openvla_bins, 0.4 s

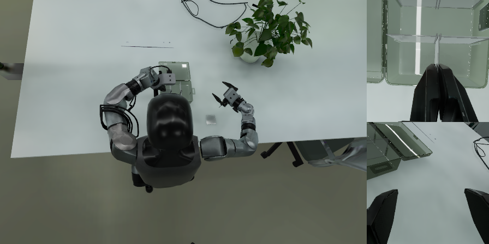R 174 -160 917, -66 -63 40, 65 -75 -10, 67. L -94 -159 934, 31 21 93, 9 96 -25, 1. Camera 926, 16 -26 -95

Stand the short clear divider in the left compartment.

128 128 128 128 128 128 213 127 130 135 128 128 128 0
